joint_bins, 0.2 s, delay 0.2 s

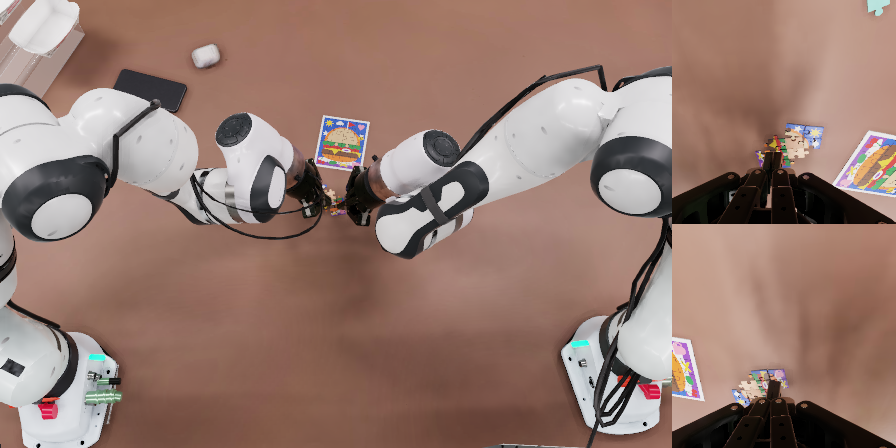R joints 28 29 30 -136 22 186 119, 318 -18 34, 8 42 -91, -100 0 -9, 0. L joints -35 30 -24 -129 -44 175 -102, 331 21 33, 0 -41 -91, 100 2 -1, 0. Camera -187 17 1302, 34 -1 -94, -3 -100 0

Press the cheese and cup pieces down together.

128 128 128 128 128 128 128 1 128 128 128 128 128 128 128 1
